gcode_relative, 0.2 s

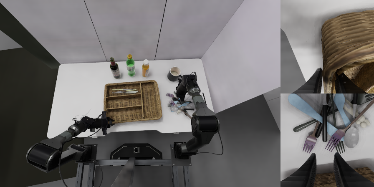R 340 -309 127, -3 1 -100, -100 6 3, 23. L 175 140 68, 15 -52 -84, 99 7 13, 17. Camera 29 -39 1012, 35 -1 -94, -2 -100 1

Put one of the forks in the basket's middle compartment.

T1 G91 G1 X-2.8 Y-1.8 Z0.0 A0.0 B-0.4 C4.6 S26.5
T2 G91 G1 X0.0 Y0.0 Z0.0 A0.0 B0.0 C0.0 S7.5
